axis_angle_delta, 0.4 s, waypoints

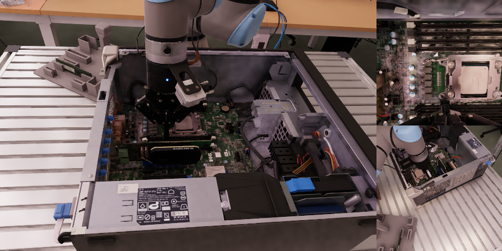R 358 -75 43, 17 1 -98, 0 100 1, 0. Camera 766 -97 483, -69 12 -71, 9 99 8

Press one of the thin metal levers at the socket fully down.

position: 0.0 -0.1 -0.3; gripper: 0.0
